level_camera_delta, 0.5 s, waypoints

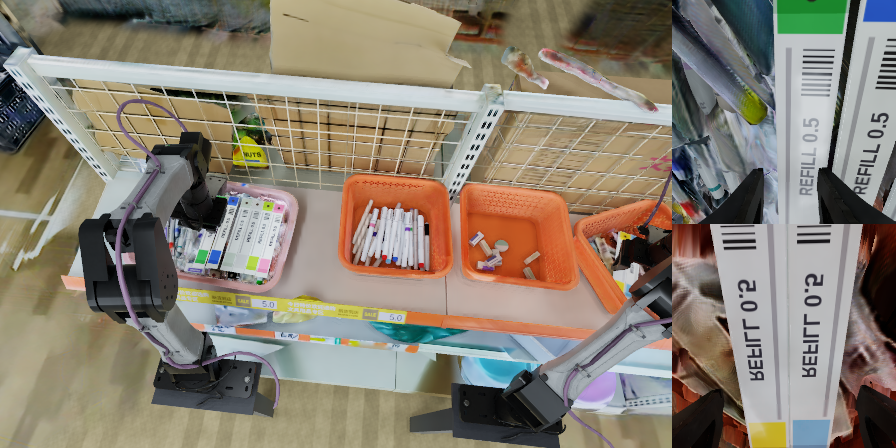R 709 871 340, -1 100 -1, 91 0 -41, 67. L -277 804 413, -8 100 -2, 99 8 -14, 28. Camera 909, 2 88 47, 100 -2 0

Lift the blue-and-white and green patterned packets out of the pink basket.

R500500500500500500501 L508486501501501491499
